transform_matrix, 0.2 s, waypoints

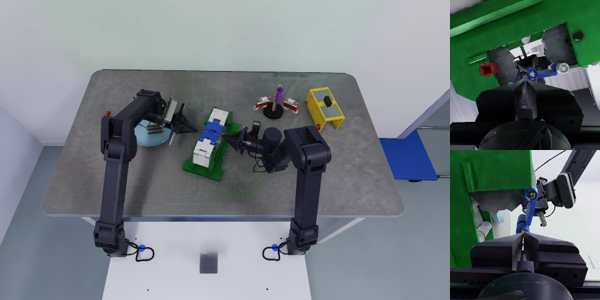R 387 -57 120, 34 94 0, 4 -2 100, 0. L 411 58 125, -25 -94 -25, 88 -33 34, 0. Camera -166 -34 928, 52 -2 -85, -1 -100 2
right matrix: -0.940 0.040 0.338 0.387 0.337 -0.018 0.941 -0.057 0.043 0.999 0.003 0.120; gripper: 0.000
left matrix: 0.398 0.882 -0.253 0.411 0.131 -0.328 -0.936 0.058 -0.908 0.339 -0.246 0.125; gripper: 0.000

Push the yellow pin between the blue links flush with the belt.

right matrix: -0.941 0.043 0.337 0.388 0.336 -0.017 0.942 -0.053 0.046 0.999 0.001 0.118
left matrix: 0.390 0.884 -0.257 0.415 0.114 -0.323 -0.940 0.046 -0.914 0.337 -0.227 0.121
